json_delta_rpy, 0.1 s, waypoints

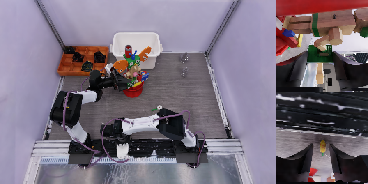R 69 87 23, -2 -2 -100, -14 99 -1, 41. L 325 56 200, 29 -96 -3, -8 -6 99, 62. Camera -171 7 968, 49 -1 -87, -1 -100 0

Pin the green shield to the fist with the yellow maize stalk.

{"right": {"position": {"x": 2.3, "y": 4.2, "z": -5.3}, "rotation": {"roll": 0.8, "pitch": -0.3, "yaw": -0.5}}, "left": {"position": {"x": 0.2, "y": 0.7, "z": 0.3}, "rotation": {"roll": 0.1, "pitch": 0.4, "yaw": 0.2}, "grip": 0.53}}
